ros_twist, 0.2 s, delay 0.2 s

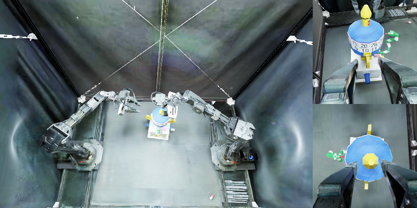R 189 -21 326, 2 48 -87, 100 -5 0, 37. L 218 120 308, -16 -90 -39, -99 16 3, 33. Camera -230 48 1236, 46 -3 -89, 0 -100 3

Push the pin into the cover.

right_twist: {linear: {x: -0.065, y: -0.043, z: 0.059}, angular: {x: 0.00, y: 0.02, z: 0.06}}
right_gripper: {position: 0.038}
left_twist: {linear: {x: 0.000, y: 0.000, z: 0.000}, angular: {x: 0.00, y: 0.00, z: 0.00}}
left_gripper: {position: 0.033}
